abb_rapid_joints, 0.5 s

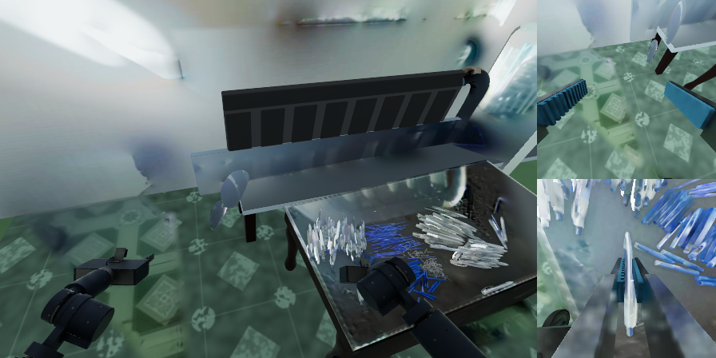R joints 113 -98 61 66 -8 -71 -144, 539 -310 37, 39 -2 -92, -6 -100 0, 9. L joints -78 -91 106 -101 21 43 -23, 577 411 92, 74 0 -67, -1 -100 0, 92. Torso joints 416. Base. Camera 150 1 846, 73 -1 -68, 0 -100 2
T_ROB_R: MoveAbsJ [113.5,-97.9,60.5,65.9,-8.1,-71.3,-144.3], vmax, fine, tool0;
T_ROB_R: g_MoveTo 8.9;
T_ROB_L: MoveAbsJ [-77.9,-90.6,106.4,-100.6,20.8,43.5,-22.9], vmax, fine, tool0;
T_ROB_L: g_MoveTo 91.9;
Set_torso [416.0];
Set_base [0.0,0.0,0.0];

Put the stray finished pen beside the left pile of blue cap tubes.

T_ROB_R: MoveAbsJ [111.0,-96.9,61.2,71.7,-8.8,-74.0,-144.4], vmax, fine, tool0;
T_ROB_R: g_MoveTo 0.0;
T_ROB_L: g_MoveTo 91.6;
